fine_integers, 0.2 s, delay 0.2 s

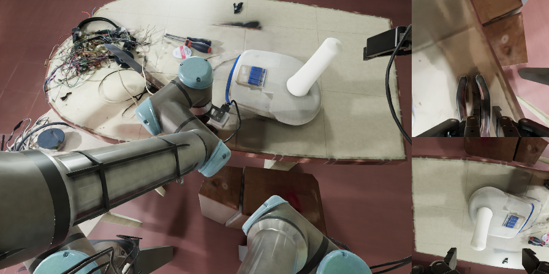R 379 -327 432, 48 0 -88, -3 100 -1, 87. L 416 18 26, 0 0 -100, -85 52 0, 20. Camera 78 -4 772, 39 0 -92, 0 -100 0
37853,-32663,43189,-374,26442,-71,8701,41575,1845,2648,15367,-27389,-66,2039

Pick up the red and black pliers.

37853,-32664,43191,-374,26442,-71,8701,41480,1897,2025,15459,-27336,-71,0
